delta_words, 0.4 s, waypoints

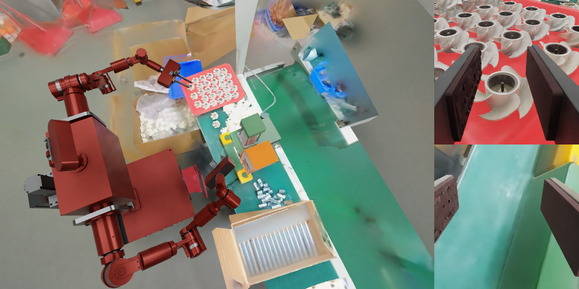R 9 1159 273, -3 79 62, 66 -45 60, 50. L -175 1196 766, 89 25 -39, -40 0 -92, 28. Camera 1241, 0 95 30, 100 0 0

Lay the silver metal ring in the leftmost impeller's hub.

R right 0 tipaway 0 open 1 L left 27 up 54 away 13 tipaway 0 open 60
